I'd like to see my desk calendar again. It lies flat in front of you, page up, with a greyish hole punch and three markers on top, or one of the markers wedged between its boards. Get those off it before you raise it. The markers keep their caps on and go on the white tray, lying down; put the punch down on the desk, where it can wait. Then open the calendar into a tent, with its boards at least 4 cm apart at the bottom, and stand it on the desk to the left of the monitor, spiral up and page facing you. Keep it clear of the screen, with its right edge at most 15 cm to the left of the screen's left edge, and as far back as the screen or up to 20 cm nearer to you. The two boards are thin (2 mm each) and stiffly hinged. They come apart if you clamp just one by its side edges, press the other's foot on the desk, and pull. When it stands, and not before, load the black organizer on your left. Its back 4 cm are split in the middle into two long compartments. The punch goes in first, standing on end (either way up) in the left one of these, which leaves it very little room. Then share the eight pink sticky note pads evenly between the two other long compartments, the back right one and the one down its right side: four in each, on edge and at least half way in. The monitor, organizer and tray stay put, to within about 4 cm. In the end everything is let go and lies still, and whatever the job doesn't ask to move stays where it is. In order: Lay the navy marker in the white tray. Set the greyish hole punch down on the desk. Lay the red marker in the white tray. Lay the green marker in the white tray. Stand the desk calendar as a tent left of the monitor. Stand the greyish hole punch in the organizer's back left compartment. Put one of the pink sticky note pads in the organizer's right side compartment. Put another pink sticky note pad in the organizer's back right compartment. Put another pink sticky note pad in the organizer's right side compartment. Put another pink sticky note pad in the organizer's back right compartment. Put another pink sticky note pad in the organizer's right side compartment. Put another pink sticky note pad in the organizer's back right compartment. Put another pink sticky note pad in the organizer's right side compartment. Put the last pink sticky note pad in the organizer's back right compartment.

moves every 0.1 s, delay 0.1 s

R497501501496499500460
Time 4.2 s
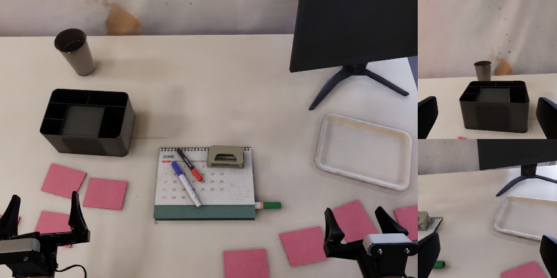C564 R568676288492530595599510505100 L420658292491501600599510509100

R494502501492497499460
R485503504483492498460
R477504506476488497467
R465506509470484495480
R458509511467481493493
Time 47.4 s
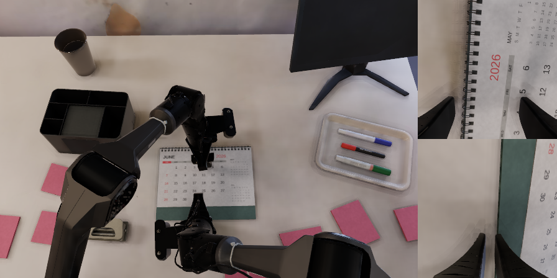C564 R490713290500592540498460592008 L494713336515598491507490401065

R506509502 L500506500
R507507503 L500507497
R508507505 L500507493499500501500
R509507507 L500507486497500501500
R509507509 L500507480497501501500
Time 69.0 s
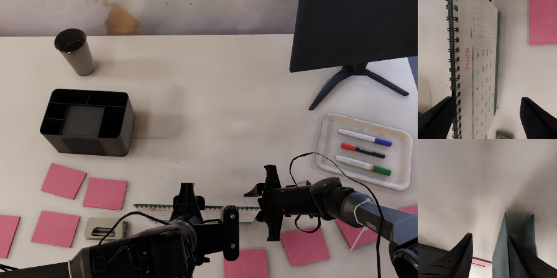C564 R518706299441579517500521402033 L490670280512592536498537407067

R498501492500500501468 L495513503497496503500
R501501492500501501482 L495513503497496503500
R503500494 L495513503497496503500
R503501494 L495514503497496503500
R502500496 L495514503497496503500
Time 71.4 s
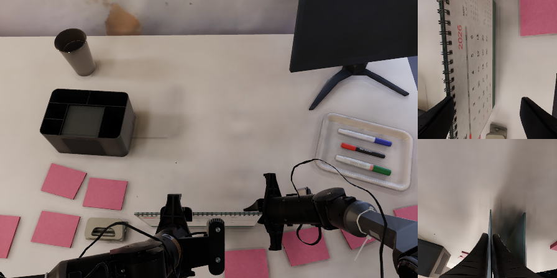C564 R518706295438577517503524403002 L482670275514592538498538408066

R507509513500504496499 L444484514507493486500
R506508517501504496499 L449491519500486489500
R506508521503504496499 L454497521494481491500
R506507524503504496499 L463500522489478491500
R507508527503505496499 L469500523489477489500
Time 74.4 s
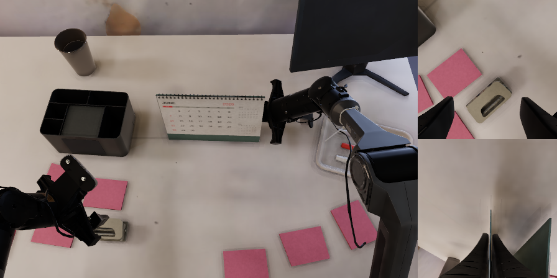C564 R525705358441578520494520402002 L437676291526592528570502428066

R503499535499510504499
R504501529499510503499
R504503523499510502499
R504503519500510501499
R504504517500510501499
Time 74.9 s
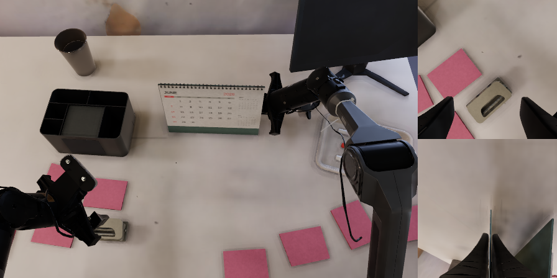C564 R525706364441578518494518402002 L437676291526592528570502428066

R504503517500510501499
R504502517501510501499
R503501517501509501499
R503501517501509501499
R503500517501509501499
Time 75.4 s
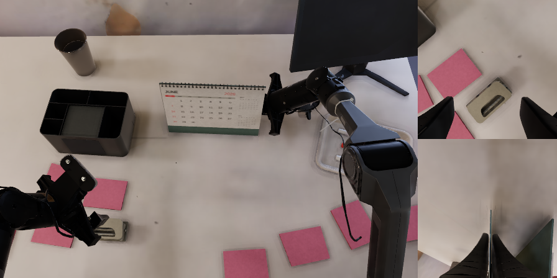C564 R526707364441579517494517402002 L437676291526592528570502428066

R503500516501509502499
R503499514502509502499
R502498512502507501499
R501498507501504501499
R500499503
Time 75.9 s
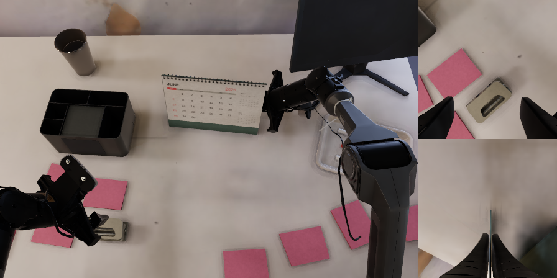C564 R526708368443579522487519403002 L437676291526592528570502428066

hold
hold
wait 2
R500499500500500501529 L501503499497503503500
R500499499500500501529 L503507498495507505500
R499500498500500500519 L507515495491516512500
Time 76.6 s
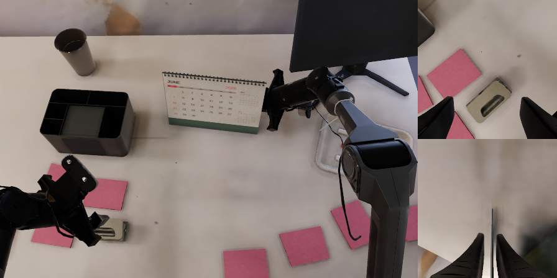C564 R527707369442578524485518403019 L438677290525593527568502427066

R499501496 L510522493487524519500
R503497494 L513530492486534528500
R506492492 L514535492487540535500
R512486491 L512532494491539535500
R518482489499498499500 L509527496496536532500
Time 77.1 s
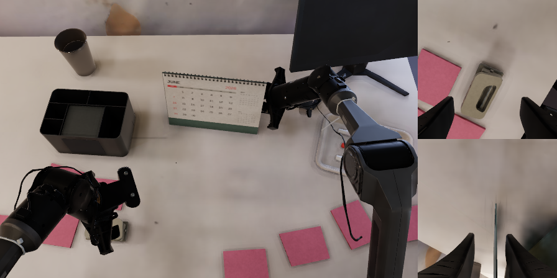C564 R527705369442577526483520403029 L444688286499600502528502404066

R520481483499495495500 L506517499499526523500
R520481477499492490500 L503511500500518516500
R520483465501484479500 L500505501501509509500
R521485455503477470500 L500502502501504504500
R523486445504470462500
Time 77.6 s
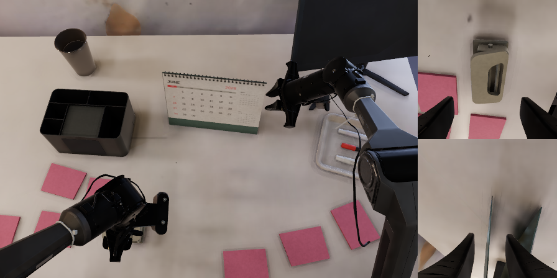C564 R536695363450584524496525403029 L447695285474597504496503400066

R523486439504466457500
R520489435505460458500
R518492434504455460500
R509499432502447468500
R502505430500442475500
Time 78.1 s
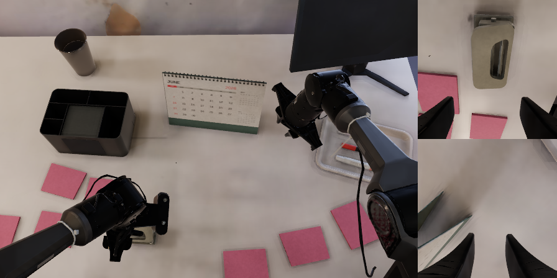C564 R542688342487598517550522416029 L447695286474596504496503400066

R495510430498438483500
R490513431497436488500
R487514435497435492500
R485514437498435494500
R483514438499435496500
